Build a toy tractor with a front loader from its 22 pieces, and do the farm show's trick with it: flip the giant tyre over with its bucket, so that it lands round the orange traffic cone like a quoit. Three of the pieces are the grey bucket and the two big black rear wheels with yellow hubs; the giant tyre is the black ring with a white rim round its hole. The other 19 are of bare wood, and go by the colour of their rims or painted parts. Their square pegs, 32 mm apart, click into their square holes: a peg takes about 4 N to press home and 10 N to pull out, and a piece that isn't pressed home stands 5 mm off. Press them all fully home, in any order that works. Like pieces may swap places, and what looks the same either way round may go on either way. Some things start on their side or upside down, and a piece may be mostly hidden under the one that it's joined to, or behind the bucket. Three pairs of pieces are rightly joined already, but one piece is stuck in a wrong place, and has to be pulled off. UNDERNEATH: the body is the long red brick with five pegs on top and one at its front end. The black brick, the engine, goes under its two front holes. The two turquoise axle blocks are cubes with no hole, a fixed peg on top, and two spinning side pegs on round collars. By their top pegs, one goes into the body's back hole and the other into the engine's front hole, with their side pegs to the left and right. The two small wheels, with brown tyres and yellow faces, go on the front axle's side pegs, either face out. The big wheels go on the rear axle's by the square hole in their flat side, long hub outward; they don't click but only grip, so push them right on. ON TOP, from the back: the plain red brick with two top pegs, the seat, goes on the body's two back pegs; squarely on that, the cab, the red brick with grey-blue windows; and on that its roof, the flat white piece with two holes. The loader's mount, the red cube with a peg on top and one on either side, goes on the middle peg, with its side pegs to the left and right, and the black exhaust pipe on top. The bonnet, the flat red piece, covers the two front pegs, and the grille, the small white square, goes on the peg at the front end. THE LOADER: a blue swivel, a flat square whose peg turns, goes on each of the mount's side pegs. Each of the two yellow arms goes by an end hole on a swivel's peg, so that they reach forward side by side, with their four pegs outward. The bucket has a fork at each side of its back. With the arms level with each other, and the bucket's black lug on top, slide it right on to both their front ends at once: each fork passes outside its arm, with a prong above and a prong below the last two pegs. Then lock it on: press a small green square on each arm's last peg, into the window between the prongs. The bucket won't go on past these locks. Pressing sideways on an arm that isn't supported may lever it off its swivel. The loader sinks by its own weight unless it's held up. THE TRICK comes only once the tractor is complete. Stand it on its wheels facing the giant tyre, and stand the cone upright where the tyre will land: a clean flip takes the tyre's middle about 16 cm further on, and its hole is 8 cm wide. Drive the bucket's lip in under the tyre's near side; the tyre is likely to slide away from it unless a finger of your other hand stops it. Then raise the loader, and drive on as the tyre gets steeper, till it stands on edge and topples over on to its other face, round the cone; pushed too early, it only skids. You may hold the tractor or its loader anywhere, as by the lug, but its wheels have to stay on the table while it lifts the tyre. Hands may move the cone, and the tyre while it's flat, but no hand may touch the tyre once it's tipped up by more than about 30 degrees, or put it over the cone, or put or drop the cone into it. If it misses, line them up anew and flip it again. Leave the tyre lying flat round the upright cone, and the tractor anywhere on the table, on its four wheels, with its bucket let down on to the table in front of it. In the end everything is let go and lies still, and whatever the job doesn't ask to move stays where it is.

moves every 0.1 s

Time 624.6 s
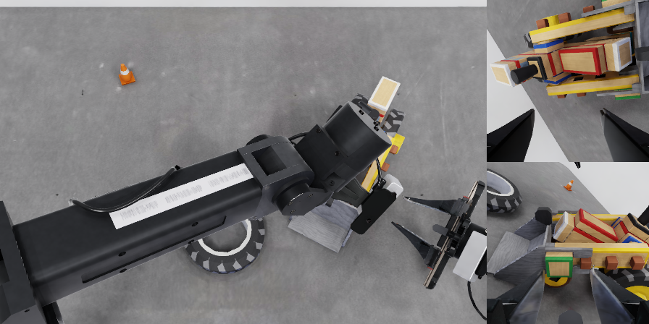C559 R563652321424525560541448574039 L539632337537566565448573456057

L528490519508494486500
L523493517506495488500
L518495516505495489500
L515497514504496490500
L513497512504496492500
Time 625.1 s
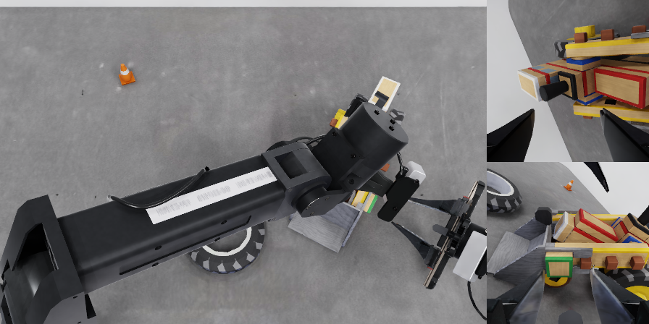C559 R563652321424525560541448574039 L547632343543556571461582458057

L511496510504497493500
L509496510503497493500
L509497509503497493500
L507498507502497495500
L504497505492486479500
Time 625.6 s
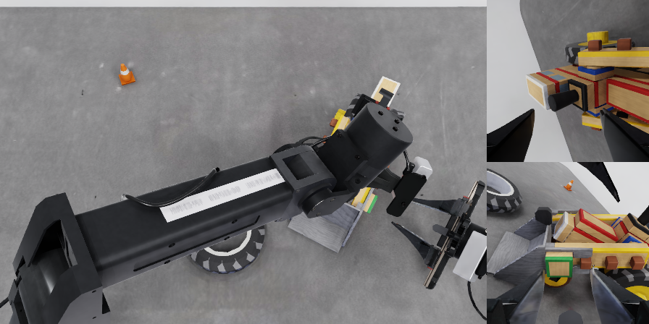C559 R563652321424525560541448574039 L550632345544552573466585460057

L503497504481475462500
L503497504475468452500
L503497504473466449500
L502497504473465449500
L502498504473465449500
